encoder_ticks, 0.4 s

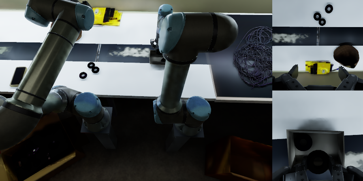R joints 93 -79 119 -130 -91 7, 474 -106 70, 0 0 -100, 6 100 0, 47. L joints 72 -126 112 -104 -81 -15, 380 318 420, 48 1 -88, 1 100 2, 88. Camera -347 -1 976, 49 4 -87, 5 -100 -2
3102,1149,3400,567,1018,2124,47,2863,616,3325,863,1124,1880,88

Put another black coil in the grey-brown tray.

3104,1169,3411,537,1017,2125,7,2863,616,3325,863,1124,1880,88
